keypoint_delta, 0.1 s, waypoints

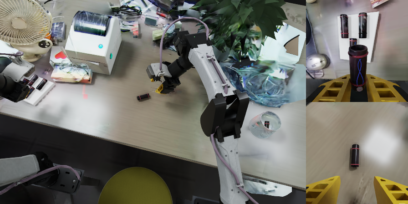R 54 622 371, -63 75 -20, -37 -6 93, 44. L -430 588 309, -15 93 32, 90 27 -35, 18. Camera 698, 6 90 43, 100 -7 0

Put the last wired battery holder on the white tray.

R506512504489489493488488502 L500500501488497503512504493
